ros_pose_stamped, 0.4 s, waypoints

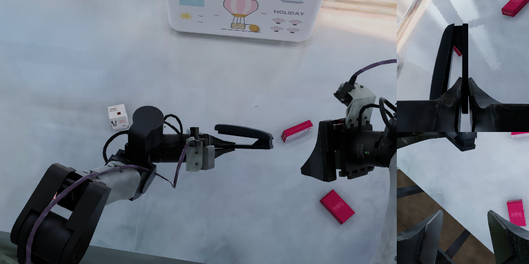R 392 -212 195, 27 62 -74, 48 -75 -45, 62. L 446 -46 89, 21 -97 -11, -88 -14 -45, 8. Camera 47 -45 1033, 41 7 -91, 16 -99 0
right_pose: {position: {x: 0.3923, y: -0.2121, z: 0.1946}, orientation: {x: -0.912, y: -0.195, z: -0.212, w: 0.294}}
right_gripper: {position: 0.0617}
left_pose: {position: {x: 0.4456, y: -0.0462, z: 0.0886}, orientation: {x: 0.456, y: -0.590, z: 0.602, w: 0.285}}
left_gripper: {position: 0.0078}

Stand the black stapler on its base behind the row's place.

right_pose: {position: {x: 0.4111, y: -0.1908, z: 0.1786}, orientation: {x: -0.882, y: -0.232, z: -0.208, w: 0.354}}
right_gripper: {position: 0.0607}
left_pose: {position: {x: 0.4225, y: -0.0662, z: 0.1106}, orientation: {x: 0.354, y: -0.609, z: 0.656, w: 0.272}}
left_gripper: {position: 0.0000}
